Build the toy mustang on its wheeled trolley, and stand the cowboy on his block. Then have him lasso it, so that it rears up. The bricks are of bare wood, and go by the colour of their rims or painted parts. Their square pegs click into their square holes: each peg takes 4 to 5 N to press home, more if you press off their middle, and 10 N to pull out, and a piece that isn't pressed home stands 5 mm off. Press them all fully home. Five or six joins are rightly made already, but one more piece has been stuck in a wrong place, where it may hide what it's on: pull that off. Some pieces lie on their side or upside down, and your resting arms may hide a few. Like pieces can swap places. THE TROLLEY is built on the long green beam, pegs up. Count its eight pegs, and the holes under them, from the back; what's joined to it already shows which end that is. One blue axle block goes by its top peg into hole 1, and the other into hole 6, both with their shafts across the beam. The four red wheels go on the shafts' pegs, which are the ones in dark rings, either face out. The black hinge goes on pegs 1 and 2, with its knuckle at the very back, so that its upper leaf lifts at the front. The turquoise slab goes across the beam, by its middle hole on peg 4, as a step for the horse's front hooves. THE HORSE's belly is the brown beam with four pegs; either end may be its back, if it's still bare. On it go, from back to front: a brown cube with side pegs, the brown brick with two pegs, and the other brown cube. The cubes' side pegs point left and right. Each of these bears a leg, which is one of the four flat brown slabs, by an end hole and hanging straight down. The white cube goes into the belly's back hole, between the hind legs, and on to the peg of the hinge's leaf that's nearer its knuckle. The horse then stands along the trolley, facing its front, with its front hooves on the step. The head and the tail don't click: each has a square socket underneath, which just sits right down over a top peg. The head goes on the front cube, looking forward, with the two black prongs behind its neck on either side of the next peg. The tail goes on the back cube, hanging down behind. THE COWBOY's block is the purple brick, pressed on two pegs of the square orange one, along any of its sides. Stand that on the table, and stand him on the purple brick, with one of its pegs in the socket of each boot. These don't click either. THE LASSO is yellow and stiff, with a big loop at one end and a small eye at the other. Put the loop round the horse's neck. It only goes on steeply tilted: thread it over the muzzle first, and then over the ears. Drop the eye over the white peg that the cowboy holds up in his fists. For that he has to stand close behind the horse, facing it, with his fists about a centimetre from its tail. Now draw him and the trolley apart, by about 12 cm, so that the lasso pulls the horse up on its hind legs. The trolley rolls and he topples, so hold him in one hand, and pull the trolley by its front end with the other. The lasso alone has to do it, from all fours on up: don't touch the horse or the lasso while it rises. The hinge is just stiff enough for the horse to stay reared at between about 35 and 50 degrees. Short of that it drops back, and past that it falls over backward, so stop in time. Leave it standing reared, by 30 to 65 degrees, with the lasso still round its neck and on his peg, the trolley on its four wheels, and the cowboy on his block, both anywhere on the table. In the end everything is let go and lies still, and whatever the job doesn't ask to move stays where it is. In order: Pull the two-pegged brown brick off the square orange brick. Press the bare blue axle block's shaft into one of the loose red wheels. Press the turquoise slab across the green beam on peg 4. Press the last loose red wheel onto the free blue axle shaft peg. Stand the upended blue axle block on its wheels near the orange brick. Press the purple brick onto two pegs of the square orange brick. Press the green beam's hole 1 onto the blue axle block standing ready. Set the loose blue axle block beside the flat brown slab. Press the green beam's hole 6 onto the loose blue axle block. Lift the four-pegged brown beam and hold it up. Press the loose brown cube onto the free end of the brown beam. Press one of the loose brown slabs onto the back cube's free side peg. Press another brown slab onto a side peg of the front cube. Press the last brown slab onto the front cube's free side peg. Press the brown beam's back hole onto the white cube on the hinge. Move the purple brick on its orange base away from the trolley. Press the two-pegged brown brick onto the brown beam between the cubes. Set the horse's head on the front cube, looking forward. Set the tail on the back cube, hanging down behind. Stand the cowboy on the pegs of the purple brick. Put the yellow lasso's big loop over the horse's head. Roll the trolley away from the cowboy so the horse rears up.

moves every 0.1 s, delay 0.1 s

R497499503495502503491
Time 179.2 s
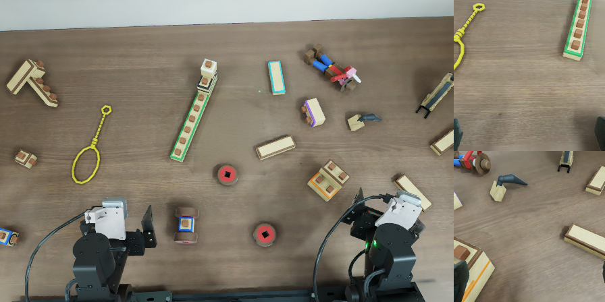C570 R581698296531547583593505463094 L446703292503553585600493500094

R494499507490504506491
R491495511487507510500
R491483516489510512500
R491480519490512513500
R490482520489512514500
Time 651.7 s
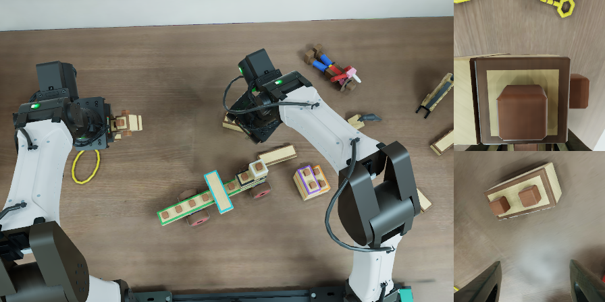C570 R507706341467594510569531435046 L435694336513592537491464593031

R532480496495525490500
R532480495495525489500
R533479494495526488500
R533479494496526488500
R534485493497525487500
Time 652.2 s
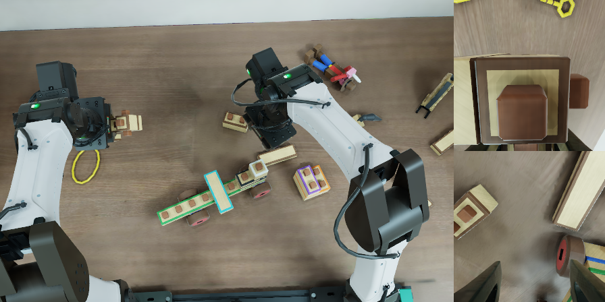C570 R519701333484599501553510416046 L435694336513592537491464593031

R533490493498525487500
R524494498500519490500
R517505502501513494500
R511514503502508496500
R511519501501506496500
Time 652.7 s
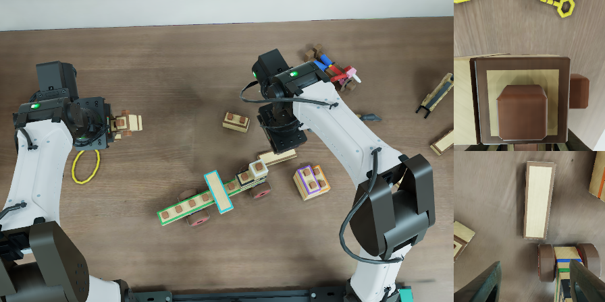C570 R526700330496600499536501407046 L435694336513592537491464593031

R509518500500505497500
R509516501500504497500
R508515501500503497500
R508515500500503497500
R508515500499503497500
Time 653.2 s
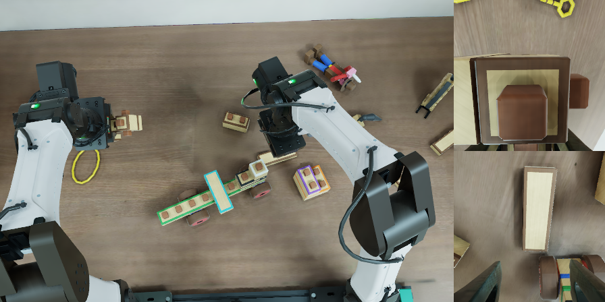C570 R527705330496600500534501406046 L435694336513592537491464593031

R508515500499504497500
R508516501499504497500
R508514500499503497500
R508512499498503497500
R508511500498503497500
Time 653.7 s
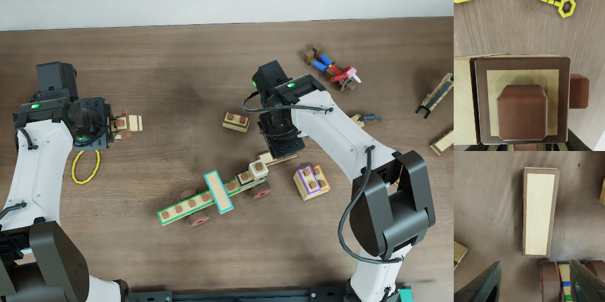C570 R527707330496600501534502406046 L435694336513592537491464593031

R508510500499503497500
R508510500499503497500
R508510500499503497500
R508509501499503497500
R508509501499503497500
R508509501499503497500
R508509501499503497500
R508509501499503497500
R508509501499503497500
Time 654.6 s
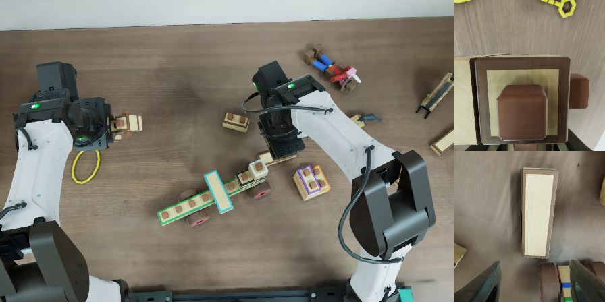C570 R527708330496600501533502406046 L435694336513592537491464593031

R507508500498503497500
R505507499498502498500
R502506499
R501506499
R501506499
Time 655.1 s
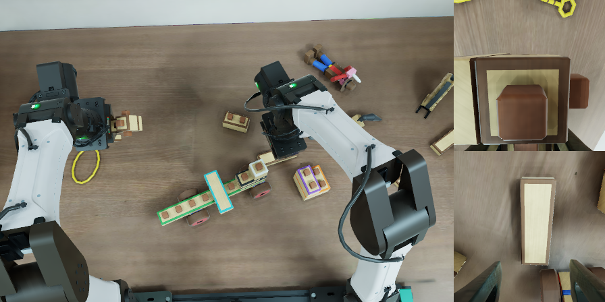C570 R528708330498600501531501405046 L435694336513592537491464593031

R501506499
R501506499
R501505499
R501504499
R501502499
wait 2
R501512500
R501521500
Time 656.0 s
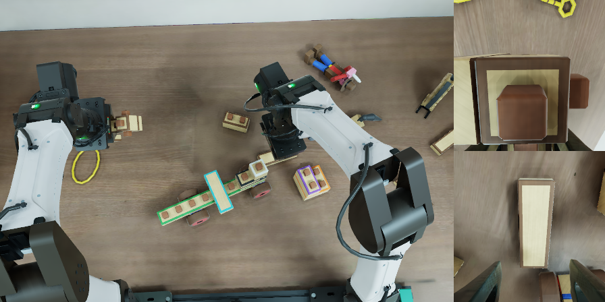C570 R528710330498600500531501405046 L435694336513592537491464593031

R501521499
R502519498
R501516500
R500515500
R501514499
